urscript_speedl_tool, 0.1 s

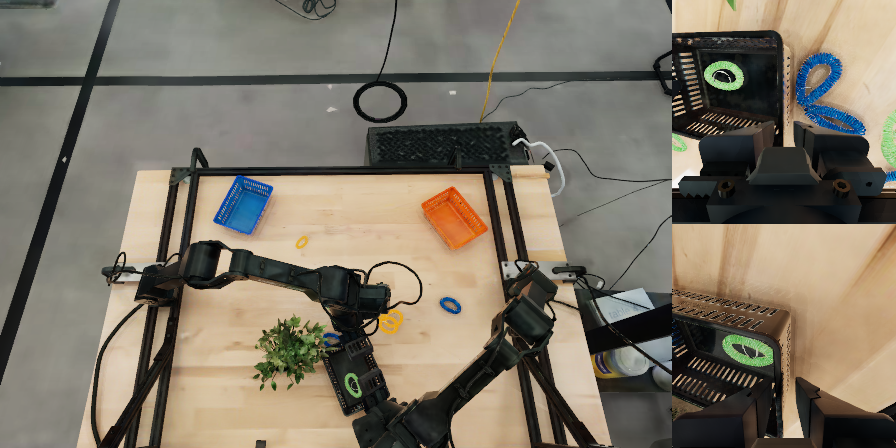R 66 1022 4, -42 88 21, 35 37 -86, 16. L 29 1015 152, 15 93 -35, -36 38 85, 16. Camera 1066, 0 91 41, 100 1 0

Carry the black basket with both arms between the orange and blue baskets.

speedl(in_tool([-0.001, -0.009, 0.005, 0.00, 0.00, 0.00]), a=5) # right
rq_move(234) # right
speedl(in_tool([-0.002, 0.001, 0.005, 0.00, 0.00, 0.00]), a=5) # left
rq_move(235) # left
